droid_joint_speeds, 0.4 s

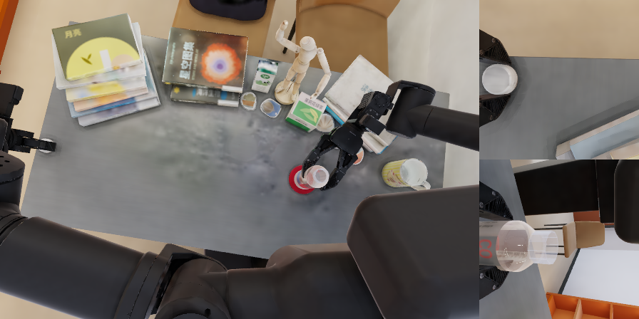R joints -59 -43 105 -84 -43 -39 77, 175 -37 120, -78 57 -26, 59 81 1, 53. L joints 78 112 18 -53 85 25 -37, 286 704 16, 6 -1 -100, -17 -99 0, 39. Camera 136 190 883, 12 -5 -99, -1 -100 5

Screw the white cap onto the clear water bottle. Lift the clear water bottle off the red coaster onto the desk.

[-0.01, -0.01, 0.00, -0.02, 0.01, 0.03, 0.00, 0.57, -0.39, -0.11, -0.13, -0.17, -0.19, 0.16, -0.01, 0.74]
